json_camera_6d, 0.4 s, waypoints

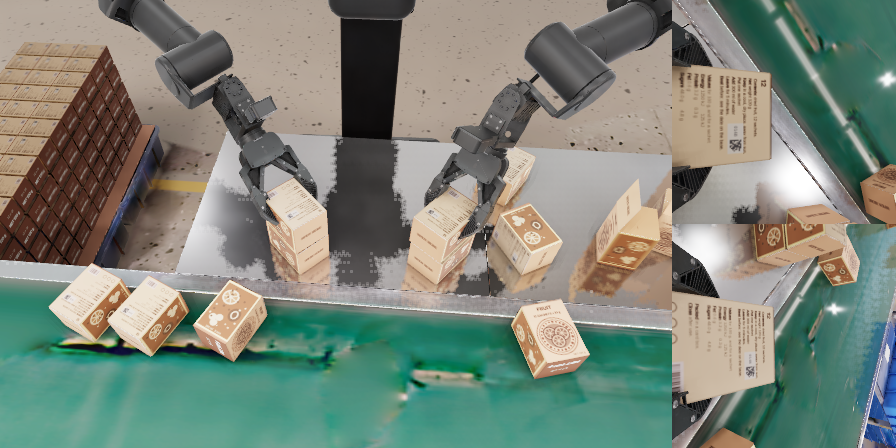R -76 -15 955, 51 86 5, -80 49 -36, 69. L 199 2 938, -40 82 41, -70 -56 44, 70. Camera 859, -2 -60 -80
{"right": {"position": [-0.076, -0.015, 0.955], "rotation": [0.331, -0.146, -0.932, -0.795, 0.489, -0.359], "gripper": 0.069}, "left": {"position": [0.199, 0.002, 0.938], "rotation": [-0.591, 0.109, -0.799, -0.699, -0.563, 0.441], "gripper": 0.070}}

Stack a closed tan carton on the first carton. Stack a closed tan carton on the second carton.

{"right": {"position": [-0.075, -0.019, 0.956], "rotation": [0.331, -0.139, -0.933, -0.795, 0.492, -0.355], "gripper": 0.095}, "left": {"position": [0.201, 0.001, 0.938], "rotation": [-0.597, 0.111, -0.794, -0.694, -0.568, 0.443], "gripper": 0.095}}
